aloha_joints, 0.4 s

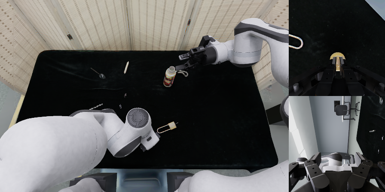R joints -50 42 38 -100 49 80 -85, 540 -182 279, -28 96 0, -1 0 -100, 70. L joints -5 4 -37 -162 6 164 47, 262 -5 46, -1 -1 -100, -64 77 0, 7. Camera 135 -25 852, 40 0 -92, -1 -100 -1
[-0.094, 0.067, -0.646, -2.821, 0.109, 2.869, 0.829, 0.09, -0.877, 0.734, 0.671, -1.739, 0.847, 1.395, -1.490, 0.82]

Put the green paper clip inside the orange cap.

[-0.090, 0.048, -0.648, -2.824, 0.107, 2.862, 0.832, 0.00, -0.877, 0.734, 0.671, -1.739, 0.847, 1.395, -1.489, 0.83]
